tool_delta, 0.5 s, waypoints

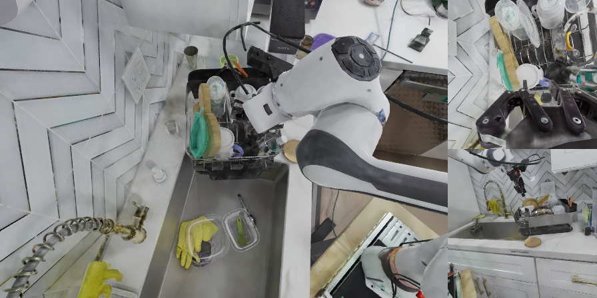R 54 503 336, -35 89 30, 91 40 -11, 45. Camera 765, 0 89 45, 100 0 0

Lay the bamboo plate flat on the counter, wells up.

R476457508501499458501
